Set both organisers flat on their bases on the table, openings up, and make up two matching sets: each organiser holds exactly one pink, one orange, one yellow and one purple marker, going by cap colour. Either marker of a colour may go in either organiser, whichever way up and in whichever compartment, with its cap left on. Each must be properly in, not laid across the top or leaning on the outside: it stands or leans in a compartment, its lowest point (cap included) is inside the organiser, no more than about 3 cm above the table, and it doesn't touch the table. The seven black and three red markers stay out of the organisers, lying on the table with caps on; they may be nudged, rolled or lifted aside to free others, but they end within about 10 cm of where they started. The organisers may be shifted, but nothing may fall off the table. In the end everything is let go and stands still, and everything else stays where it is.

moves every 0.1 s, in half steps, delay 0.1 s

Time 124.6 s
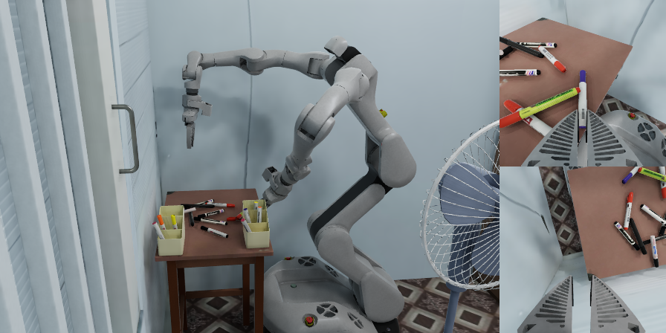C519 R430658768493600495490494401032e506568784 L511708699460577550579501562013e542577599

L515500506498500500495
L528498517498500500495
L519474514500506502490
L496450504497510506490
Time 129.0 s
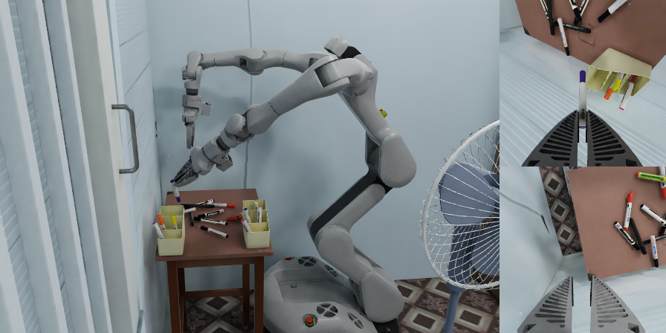C519 R430658768493600495490494401032e506568784 L432650636429567523519549415013e554536595

L489482505467522511504e498496502
L495492508469522509500
L501498510471520505500
L501496510475518505490
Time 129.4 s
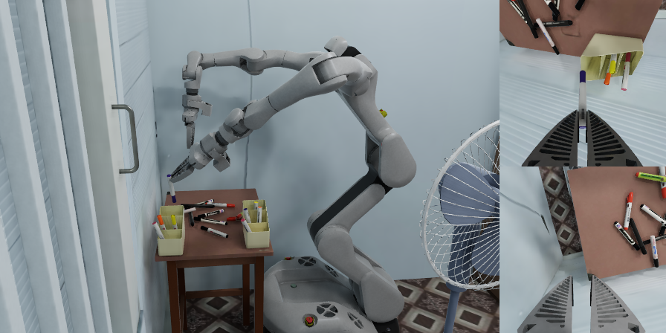C519 R430658768493600495490494401032e506568784 L429647637427566518501528404013e553534597

L499494512477516506490
L498498504477516506504
L494498499475518505500e496500504
L494498497484510502500e500504498
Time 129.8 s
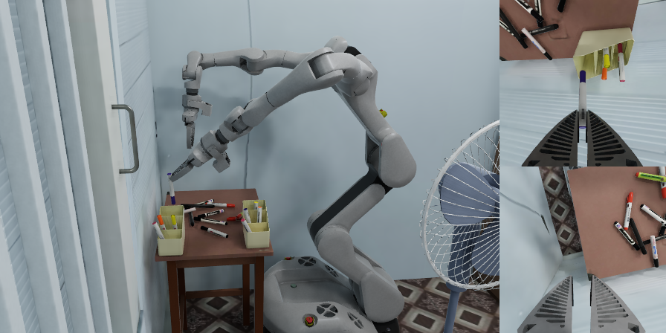C519 R430658768493600495490494401032e506568784 L428645639426565517487511401013e551532599

L501506494494502499490
L505508494
L503504494500500500504
L502504496
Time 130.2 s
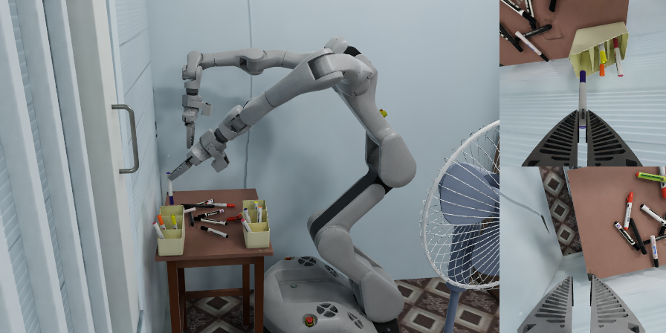C519 R430658768493600495490494401032e506568784 L428645639426565516486509401013e551533598

L502502496
L502502498500500500490
hold
L500500500500500500504
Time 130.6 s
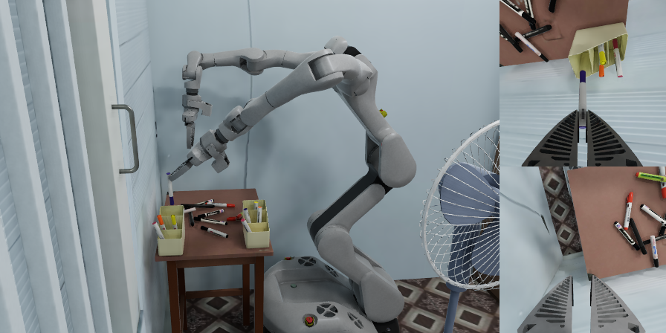C519 R430658768493600495490494401032e506568784 L428646638426565516487509401013e551533598

hold
hold
L498522502500504498490
L496542502502506498490
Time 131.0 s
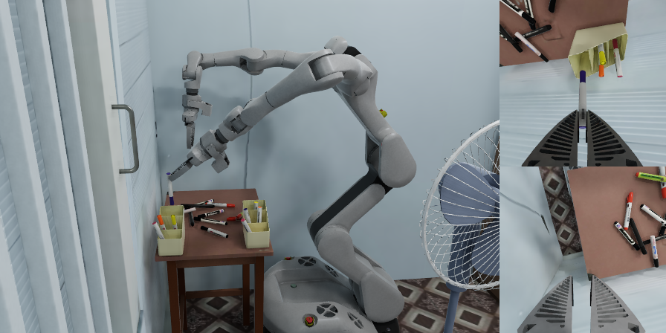C519 R430658768493600495490494401032e506568784 L428646638426566517486509401013e551534598

L496562502502504498504
L498570504
L499550506e482536500
L501550508500500500490e484538498
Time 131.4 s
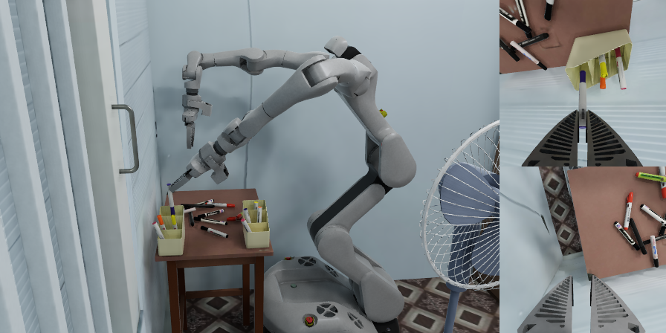C519 R430658768493600495490494401032e506568784 L428657639428566519484511402013e546539599

L504566502
L506554501500498500504
L502548504
L497552506
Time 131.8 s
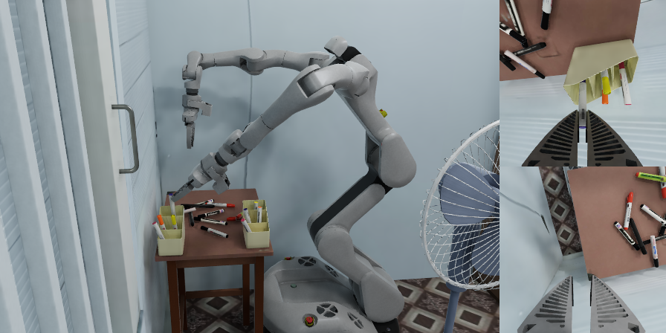C519 R430658768493600495490494401032e506568784 L429668640428566519484510402013e543546600

L501554506500500500490
L501542506
L497518506502500502520
L496504504502500502520
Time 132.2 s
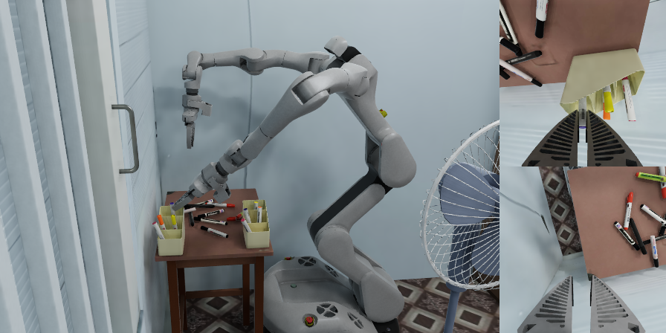C519 R430658768493600495490494401032e506568784 L429677640428567519484510402014e539551601

L502482500500500502516
L510466497
L521448490502498502500
L524436486
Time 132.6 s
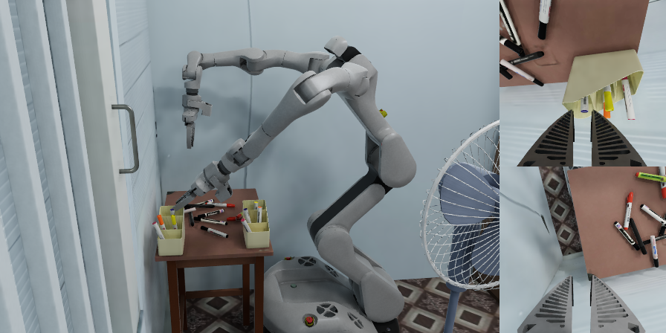C519 R430658768493600495490494401032e506568784 L432674640427566519484511402030e542550599

L510426465508490505500
L494418445511482509500e573488455
L491420435509480511500e575496458
L495422437505482509500
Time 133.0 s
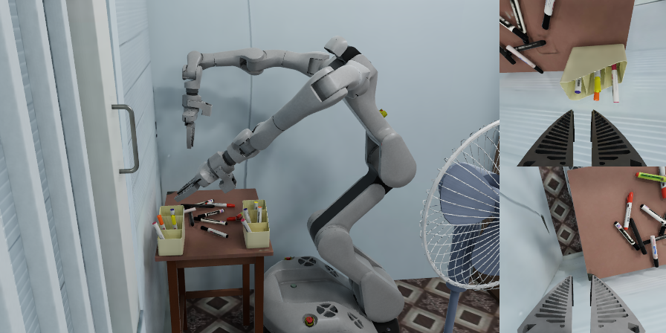C519 R430658768493600495490494401032e506568784 L434659631423562515493515401030e554545592

L496450463501490506500
L493474489
L498496500
L498496500
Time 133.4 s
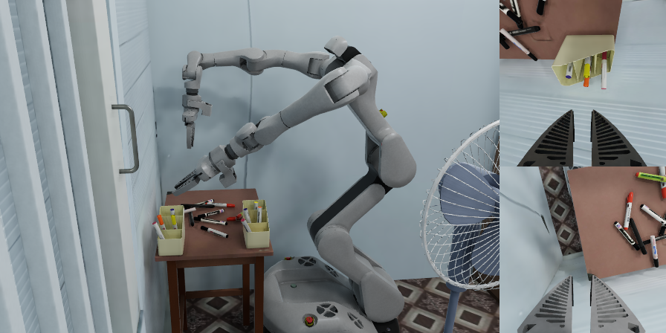C519 R430658768493600495490494401032e506568784 L433653627421560512497516401030e560545589

L498496500
L496496500
L496496498
L498496500
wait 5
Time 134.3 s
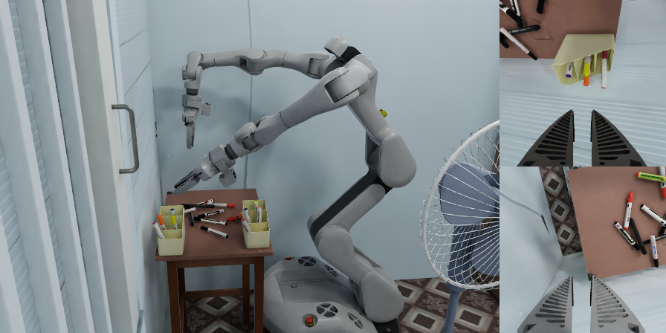C519 R430658768493600495490494401032e506568784 L433653627421560512497516401030e560545589

hold
hold
hold
hold
